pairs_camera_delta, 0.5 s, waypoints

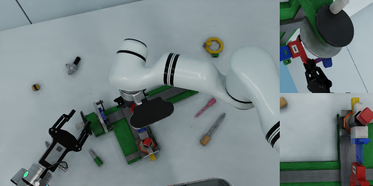R -22 28 958, 0 26 97, -92 37 -10, 14. L -151 68 861, 53 -79 30, -77 -60 -23, 41. Camera 1063, 0 -27 -96

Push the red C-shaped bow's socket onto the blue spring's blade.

R: position x=+0 y=+4 z=-1 rotation rx=-0.1 ry=+0.0 rz=+0.0 grip=-14 | L: position x=+0 y=+0 z=+0 grip=+1
